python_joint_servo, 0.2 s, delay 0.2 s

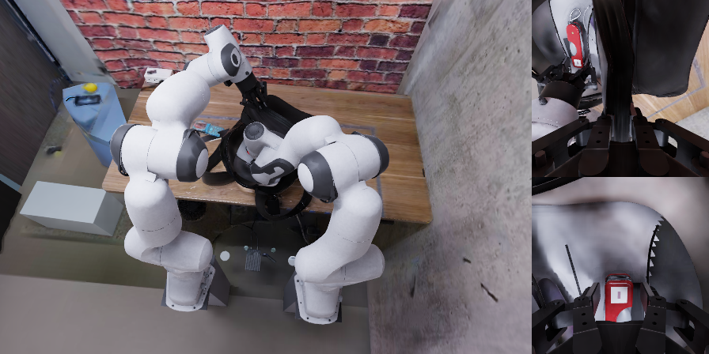R joints 8 17 21 -134 -39 154 146, 470 11 83, 21 -9 -97, -76 61 -22, 46. L joints -8 12 -3 -101 -32 107 -95, 573 27 328, -15 -49 -86, 79 -58 20, 14. Camera -196 -33 1206, 47 2 -88, 8 -100 2
right.servo_j([0.147, 0.305, 0.358, -2.346, -0.687, 2.689, 2.550])
right.gripper.move(0.046)
left.servo_j([-0.134, 0.211, -0.049, -1.765, -0.554, 1.862, -1.658])
left.gripper.move(0.014)

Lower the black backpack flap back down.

right.servo_j([0.140, 0.218, 0.398, -2.368, -0.577, 2.642, 2.475])
left.gripper.move(0.000)
